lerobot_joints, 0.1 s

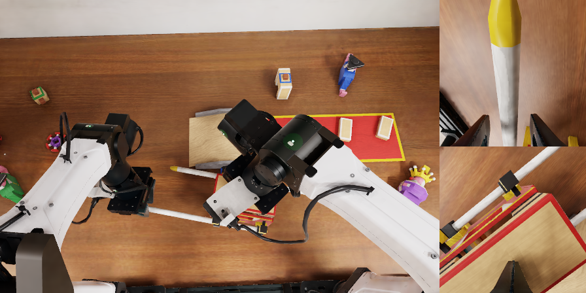R joints 42 89 80 -73 -11 -88, 201 -19 194, -4 24 -97, 76 64 12, 0. L joints -7 91 58 -71 14 -84, 200 189 89, -28 -22 -93, 95 -20 -24, 31. Camera 66 30 793, 36 -1 -93, -3 -100 0
{"right_j1.pos": 42.5, "right_j2.pos": 89.0, "right_j3.pos": 80.3, "right_j4.pos": -73.3, "right_j5.pos": -11.2, "right_j6.pos": -87.6, "right_grip.pos": 0, "left_j1.pos": -7.1, "left_j2.pos": 91.3, "left_j3.pos": 57.9, "left_j4.pos": -70.7, "left_j5.pos": 13.6, "left_j6.pos": -84.3, "left_grip.pos": 33}

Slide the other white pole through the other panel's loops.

{"right_j1.pos": 43.2, "right_j2.pos": 90.2, "right_j3.pos": 79.3, "right_j4.pos": -73.5, "right_j5.pos": -11.5, "right_j6.pos": -87.3, "right_grip.pos": 0, "left_j1.pos": -5.6, "left_j2.pos": 92.0, "left_j3.pos": 58.5, "left_j4.pos": -71.7, "left_j5.pos": 11.7, "left_j6.pos": -82.7, "left_grip.pos": 34}
